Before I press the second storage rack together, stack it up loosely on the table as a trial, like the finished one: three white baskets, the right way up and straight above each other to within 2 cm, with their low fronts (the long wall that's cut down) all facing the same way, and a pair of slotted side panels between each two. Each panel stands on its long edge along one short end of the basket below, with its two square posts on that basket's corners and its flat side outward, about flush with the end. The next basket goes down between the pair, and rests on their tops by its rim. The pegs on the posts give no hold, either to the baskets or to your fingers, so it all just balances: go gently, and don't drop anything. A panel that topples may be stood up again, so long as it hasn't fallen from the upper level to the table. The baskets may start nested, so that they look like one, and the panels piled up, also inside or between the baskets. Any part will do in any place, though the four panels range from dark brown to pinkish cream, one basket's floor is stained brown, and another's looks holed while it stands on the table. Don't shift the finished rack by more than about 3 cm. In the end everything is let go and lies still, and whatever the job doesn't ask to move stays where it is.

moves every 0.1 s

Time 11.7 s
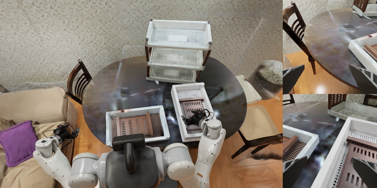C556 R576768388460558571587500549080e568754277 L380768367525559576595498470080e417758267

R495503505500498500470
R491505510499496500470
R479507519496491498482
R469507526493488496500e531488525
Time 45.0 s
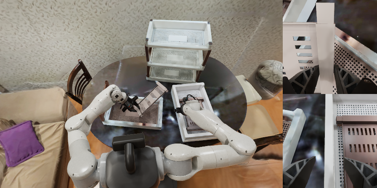C556 R570776399496588547600500509049e608694304 L492778402558581491430544444022e409718342

L536486471479487485490e504522491
L537488470479487485490e503525489
L538490470478487485490
L538491471478487486490
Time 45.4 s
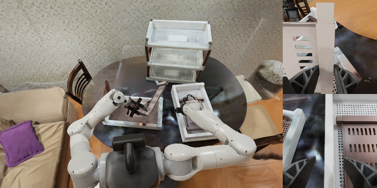C556 R570776399496588547600500509049e608694304 L507772392577562483453536419022e411726338

L538494473478487486490
L538496474477487486490
L538500477478487487490
L538501480479487488490
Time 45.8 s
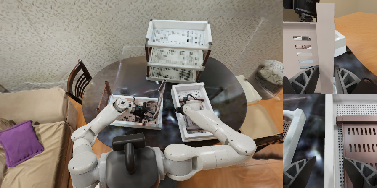C556 R570776399496588547600500509049e608694304 L522770384591539485477516404022e414736333

L532502483483490490490e517528481
L527503487486492492490e517524482
L518502493491495494490
L511502495494497496490
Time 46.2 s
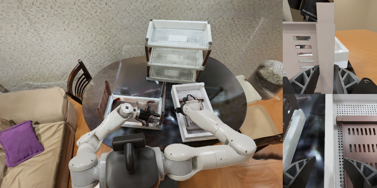C556 R570776399496588547600500509049e608694304 L532771380595528489488501401022e419743328

L505501498497499498490
L503501498
hold
hold
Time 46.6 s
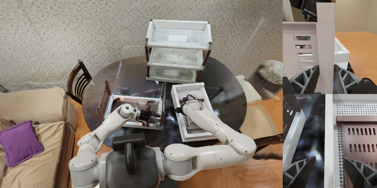C556 R570776399496588547600500509049e608694304 L532772380596526489488499401022e420744327

L501499499
L501499499
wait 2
L499504499
L498509500
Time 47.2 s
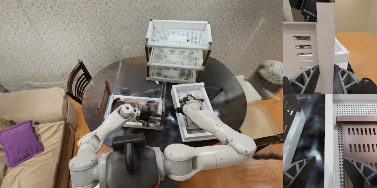C556 R570776399496588547600500509049e608694304 L532772380596526489488500401022e420744327

L498514500500500499490
L498516500
L499514499
L499512499
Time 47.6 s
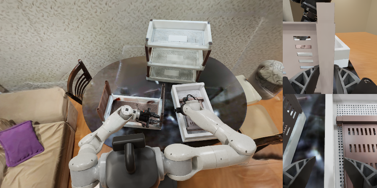C556 R570776399496588547600500509049e608694304 L532777381596525489488500401022e422745327

L500509499
L500508499
L500506499
L500506499
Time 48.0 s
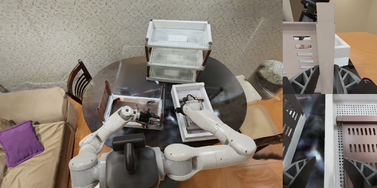C556 R570776399496588547600500509049e608694304 L532779381596525489488500401022e422745327

L500504499
L500502499
L500501499
L500502499
L500502499
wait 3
R500506502 L500501499500500500517
R500511505 L500501499500500500517
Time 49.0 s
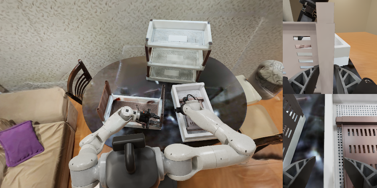C556 R571777400497588547600499508049e607695305 L532780380596525489488500401029e423745326

R499521508 L499501499500500500514
R498527511 L499500500
R497530512 L494498501
R496530512 L489497503
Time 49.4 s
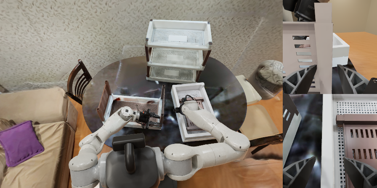C556 R571786405497588547600499508049e606701310 L531780380596525488488500401037e421745326

R496527510 L483496504
R496524509 L480494504
R497519508 L474491505
R498516506 L470488506
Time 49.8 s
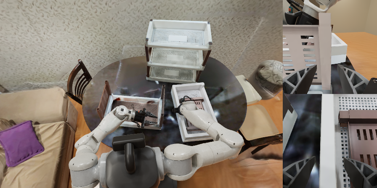C556 R570794409497588547600499508049e604707314 L522777381596525488488500401037e415744324

R498512504 L465481502505500501500
R499510502 L463474498510500501500
R499506501500500500460 L456465493515500502500
R499503499500500500460 L451460489518500503500e454487473
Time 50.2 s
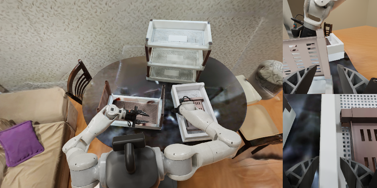C556 R570797410496588547600500508029e603709316 L506766379595530492487515402037e400739318

R499502499499500500464 L448457489520500505500e454483470
R500502499499500500479 L449456488520499505500
R501502499500500500479 L447456490519497506500
R501502498500500500479 L447457492519497507500
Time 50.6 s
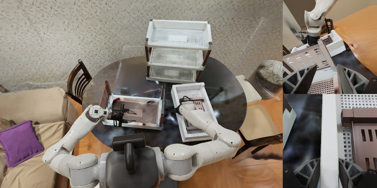C556 R569797411496588547600500508022e603709316 L485749374592539504487540409037e382729304

R501498498 L447457494519496508500
R501495498 L447457495519494509500e467457461
R501491499 L446458497518493511500e471449458
R501487501 L447458498517493513500
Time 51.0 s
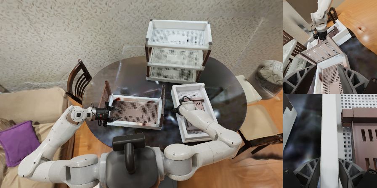C556 R569796409496589546600500508022e603708315 L463732372585548522487560421037e371708288

R501483503 L446458501516492515500
R502479505 L446458502516491516500
R502476505 L447459503515491519500
R502474505 L446459504514491521500
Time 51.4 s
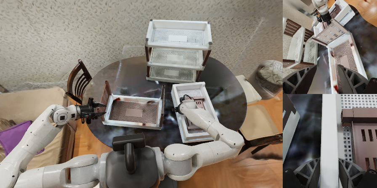C556 R569790409496589545600500509022e604706314 L441715372567560543479571433037e371673270

R502478505 L449453507515492522500
R502483506 L450450509515493523500
R502489505 L455447509514496524500
R501492505 L459446507513498524500
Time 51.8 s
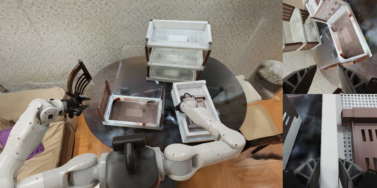C556 R569786409496589546600500508022e604704313 L422696374541570558459571443037e378662259

R501494504 L469453505512500520500
R501494504 L477460504510502516500
R501494504 L486474502506502510500
R501496503 L491484501503501506500
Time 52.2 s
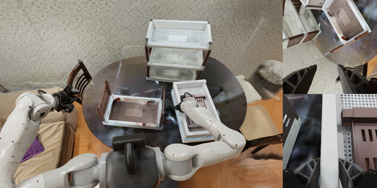C556 R570785410496588546600500508022e604704313 L413683374528571565444567451037e380658257

R500498502 L496494500
L499497501
hold
hold
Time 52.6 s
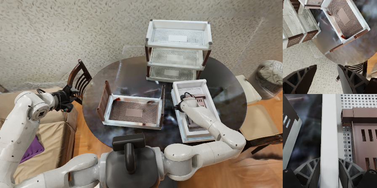C556 R570785410496588547600500508022e605703313 L413682375527571565443566452037e380658257

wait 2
R501493497
R502485494500499500490
R504469489500498500490
R505458486500497500490
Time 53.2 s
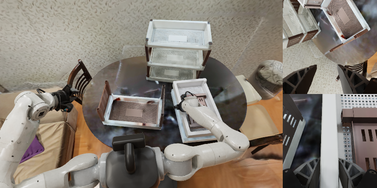C556 R569777407494589546599501511022e606699310 L413682375527571565443566452037e380658257

R504449484501495499490
R502446483501494499490
R494445483500491499490
R489445484501488500490
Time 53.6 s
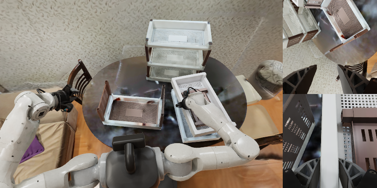C556 R567756399489589545597501523022e608690302 L413682375527571565443566452037e380658257

R478449486501485500490
R474453486501483499490
R463464486500480500490
R457479480495476498490e491450506
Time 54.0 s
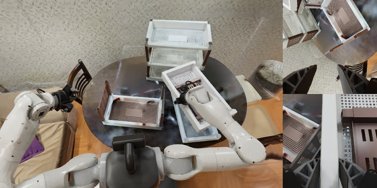C556 R556735396478586546590500544022e607680299 L413682375527571565443566452037e380658257

R445487480494472498490e490458517
R440491483495471497490e486458524
R437502485495472498490
R444509489495475498490
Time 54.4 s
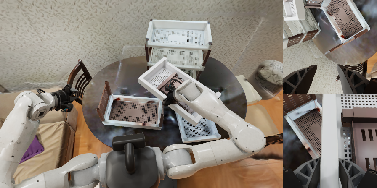C556 R532728391463587533566500575022e601665307 L413682375527571565443566452037e380658257

R448513493496478497490e469454535
R448512497498479497490e465459537
R448515496498480497490
R448517498498481498490
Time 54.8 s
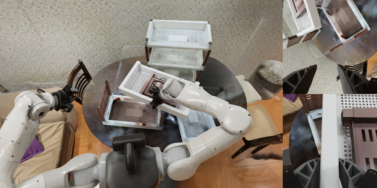C556 R510731389456587521541499591022e588651321 L413682375527571565443566452037e380658257

R448521497497482499490
R448524498498484498490
R449527498498486498490
R450528497498487499490
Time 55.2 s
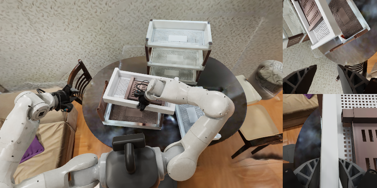C556 R489738387453588510520499598022e573648335 L413682375527571565443566452037e380658257

R459527497498491499490e471511534
R466525497499494499490e476513528
R479518498499497500490
R487512498
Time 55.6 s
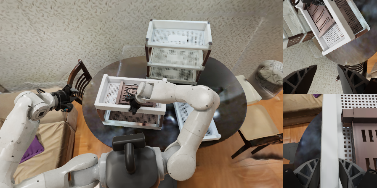C556 R477746386453588506512500599022e564651344 L413682375527571565443566452037e380658257

R495505501
R498502501
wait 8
R500502501
R500504500
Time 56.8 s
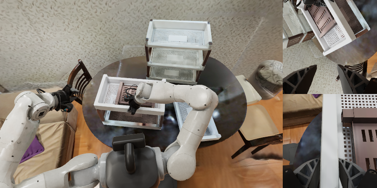C556 R476747386453588506512500599022e563652345 L413682375527571565443566452037e380658257

R501506500
R501505499
R501506499
R501506499
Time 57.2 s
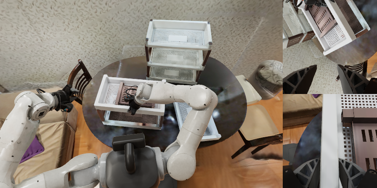C556 R476749386453588506512500599022e563653346 L413682375527571565443566452037e380658257

R501507499
R500506499
R500506498
R501506499
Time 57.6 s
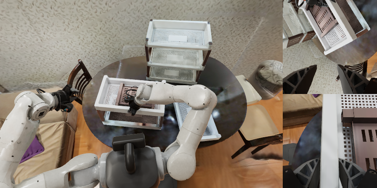C556 R476751386453588506512500599022e563654347 L413682375527571565443566452037e380658257

R501506499
R501505499
R500505499
R501506499
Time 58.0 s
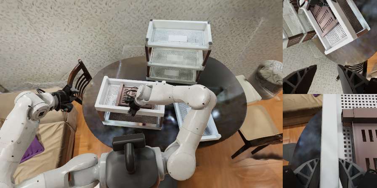C556 R476752386453588506512500599022e563654347 L413682375527571565443566452037e380658257

R501507499
R501506499
R500505499
R500505499
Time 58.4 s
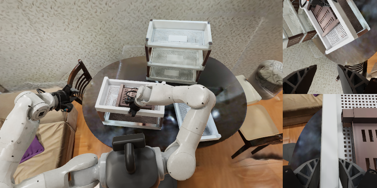C556 R476754386453588505512500599022e562655348 L413682375527571565443566452037e380658257

R501506500
R501506500
R501506499
R500505499
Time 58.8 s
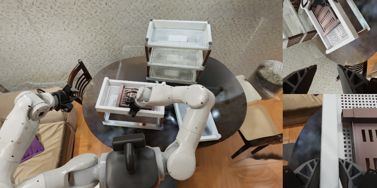C556 R476756386453588506512500599022e562656349 L413682375527571565443566452037e380658257

R501505499
R501503499
R501502499
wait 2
R500501499500499499525
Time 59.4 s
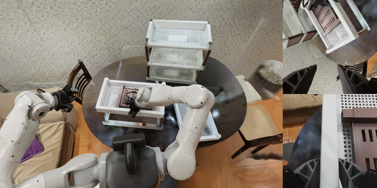C556 R476757386453588506512500599024e562656349 L413682375527571565443566452037e380658257

R500501499500499500525
R500500499500499500520
hold
hold
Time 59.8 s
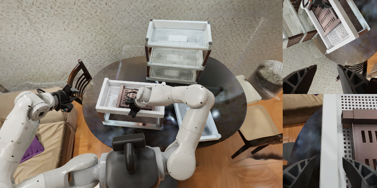C556 R476757386453588505511500599045e562656349 L413682375527571565443566452037e380658257

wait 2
R503496499
R505491499
R508484500
R510481500
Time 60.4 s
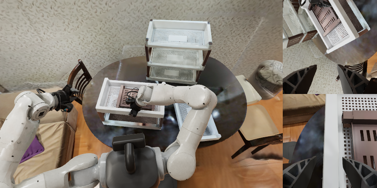C556 R478753385453588505510500599045e564654347 L413682375527571565443566452037e380658257

R512475500
R514471500
R516470501502497500500
R516472502503494499500
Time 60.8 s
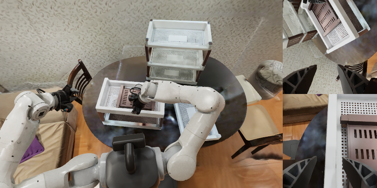C556 R484743385454589503507500600045e569650341 L413682375527571565443566452037e380658257

R518477503504485497495
R520480505506478496495
R523484507507475495500e504498495
R524485506508473494500e504499496
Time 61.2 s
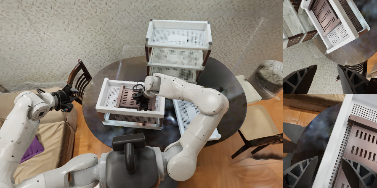C556 R492736386460591496473492596041e570648337 L413682375527571565443566452037e380658257

R524487507508473494500
R524488508508473494500
R525491510509474493500
R525494511510474492500
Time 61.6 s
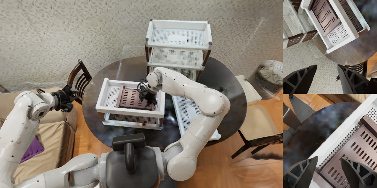C556 R502732389470595494437485576041e571647336 L413682375527571565443566452037e380658257

R524496513511474490500
R524498515511475490500
R523500518512476489500e501501501
R522503521513477488500
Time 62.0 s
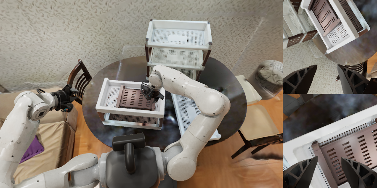C556 R512732396487599504412486545041e570646336 L413682375527571565443566452037e380658257

R517505522513478488500
R515506523513480487500
R512506520512484488500
R509506517509488490500
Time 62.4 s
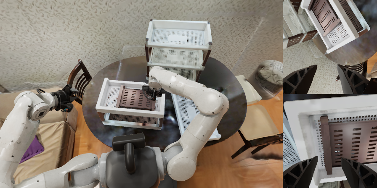C556 R518733406500598521402496518041e569646337 L413682375527571565443566452037e380658257

R505505510505493494500
R502504506503496497500
R501503502501498498500
R500502500
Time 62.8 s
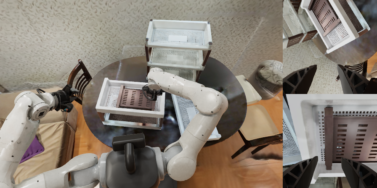C556 R519734409503597526401500512041e568646337 L413682375527571565443566452037e380658257

hold
hold
hold
R501509502
R501516504
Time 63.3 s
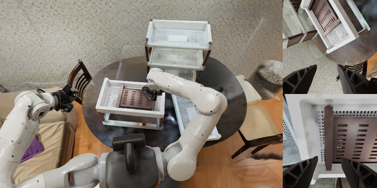C556 R519736409503597526401500512041e568647338 L413682375527571565443566452037e380658257

R502527505
R502533507
R502536506
R501534506
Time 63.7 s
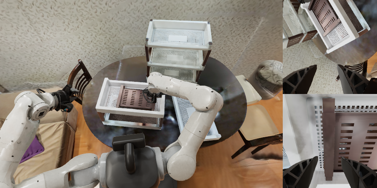C556 R519747412503596526401500512041e566651343 L413682375527571565443566452037e380658257

R501528504
R501522503
R501515503
R501512503e502509505
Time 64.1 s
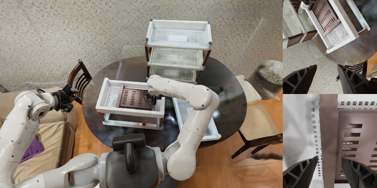C556 R519755414503597526401500512041e565655346 L413682375527571565443566452037e380658257

R500507502501500500460e503506502
R500503500500500501460
R500500499500500501473
R500500499500500501479
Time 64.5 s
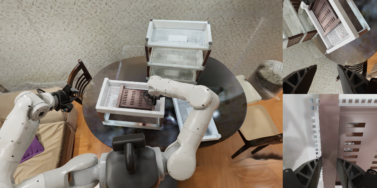C556 R520756414503597526401500513022e566656347 L413682375527571565443566452037e380658257

R499500499500500500479
R499500499500500500479
R499496500
R499492500
R500487501
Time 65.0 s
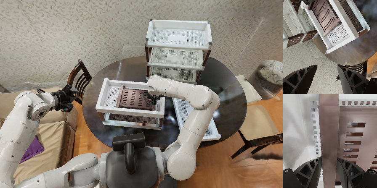C556 R520755414503597525401500512022e566655346 L413682375527571565443566452037e380658257

R500484501
R500480502
R499478502
R499480503
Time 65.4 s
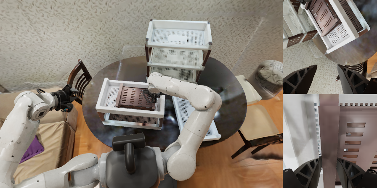C556 R520748414503597525401500512022e567653344 L413682375527571565443566452037e380658257

R500484503
R500491502
R500495502
R500498501
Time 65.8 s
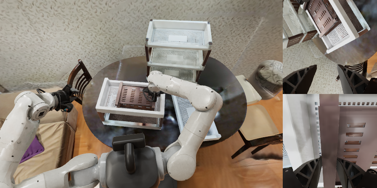C556 R520745414503597526401500512022e567652343 L413682375527571565443566452037e380658257

R500498501
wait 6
R498496498498501503490
R496492496495502505490
R492484493491506510490
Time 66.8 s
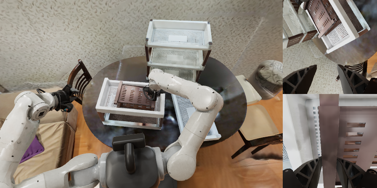C556 R518743412498598520401495515022e568652343 L413682375527571565443566452037e380658257

R487478489488509514490
R479474487486511518490
R473473486484512520490
R467475486483513520490
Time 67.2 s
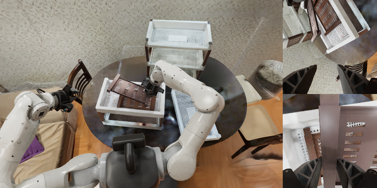C556 R508732405474597499409476534022e569652342 L413682375527571565443566452037e380658257

R464478485483514519490
R458483485483514519490
R453485485484514519490
R450489486483515518490
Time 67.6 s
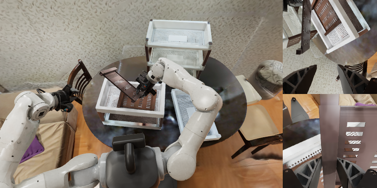C556 R490724398447583484428465560022e568655344 L413682375527571565443566452037e380658257

R446490486483516518490
R443494488483516518490e500517511
R441496488483516517490e499519513
R440500490483517517490
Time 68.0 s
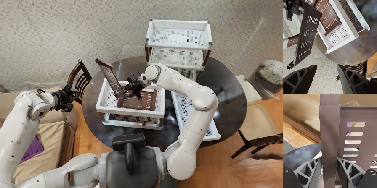C556 R466719394424562483455468583022e567660349 L413682375527571565443566452037e380658257

R439502491483517517490
R437505493483517516490
R436508495483518515490
R438511496484518514490
